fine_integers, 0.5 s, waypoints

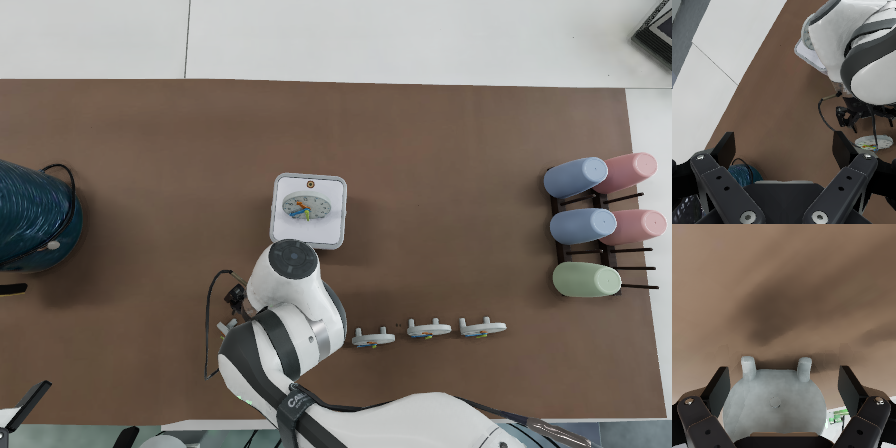R 341 185 30, -41 36 -84, -66 -75 -1, 87. L 342 226 449, 67 -5 -74, -65 -53 -55, 88. Camera 467 7 765, 14 -1 -99, 0 -100 1
34132,18493,3027,-26464,9975,7840,8737,34168,22562,44909,-23294,13178,-9282,8760

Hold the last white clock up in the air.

32333,20828,879,-26344,10269,7881,8760,34157,22576,44909,-23303,13156,-9266,8733
